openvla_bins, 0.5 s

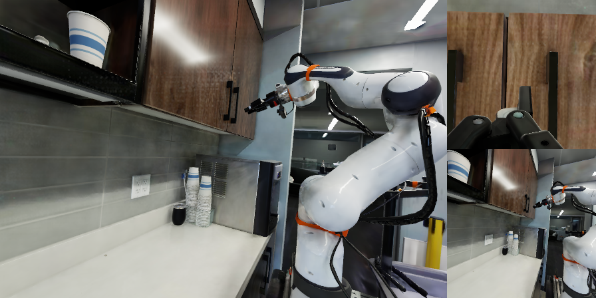R 130 -202 1004, -86 35 37, -41 -3 -91, 50. Camera 492, 9 -100 1

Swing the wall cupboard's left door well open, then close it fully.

128 128 128 128 128 128 144
